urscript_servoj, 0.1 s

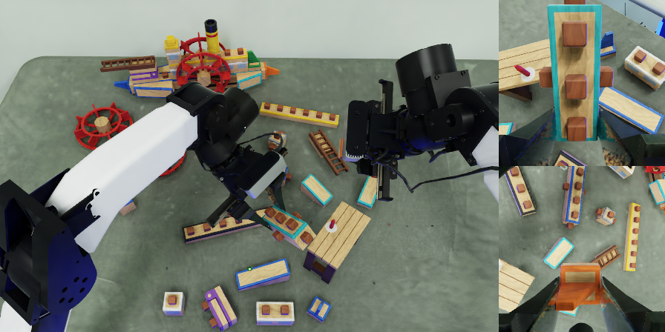R joints 15 90 91 -57 -12 -71, 386 -172 229, 44 33 -83, 89 -9 44, 31. L joints -35 127 120 -77 39 103, 311 -49 140, -32 -56 -76, -69 69 -22, 31. Camera 5 -8 708, 58 0 -81, 1 -100 0
servoj([0.2625, 1.5761, 1.5907, -0.9916, -0.2113, -1.2471]) # right
rq_move(165) # right
servoj([-0.6194, 2.2156, 2.0916, -1.3370, 0.6820, 1.7913]) # left
rq_move(164) # left

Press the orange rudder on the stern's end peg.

servoj([0.3155, 1.4438, 1.4634, -0.9392, -0.2387, -1.3790]) # right
rq_move(255) # right
rq_move(255) # left
